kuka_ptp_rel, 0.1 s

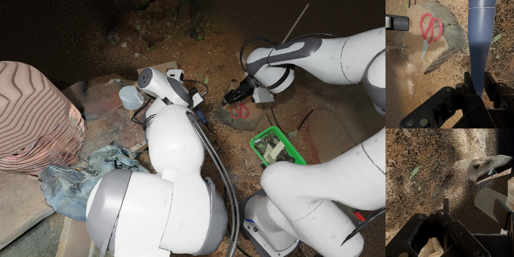R joints -84 30 52 -133 17 142 -45, 469 -410 395, 19 56 -81, 2 82 57, 59. L joints -64 44 30 -93 -72 136 11, 545 -264 416, 1 -52 -85, 7 85 -52, 21. Camera 116 -2 1186, 37 -23 -90, -52 -85 0

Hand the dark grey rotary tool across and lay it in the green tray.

R: PTP_REL {A1 -0.90, A2 -0.17, A3 0.89, A4 -0.05, A5 0.74, A6 -1.10, A7 -0.61}
R: GRIP(65.1)
L: PTP_REL {A1 0.08, A2 0.21, A3 -0.51, A4 0.17, A5 -1.02, A6 0.48, A7 0.23}
L: GRIP(0.4)
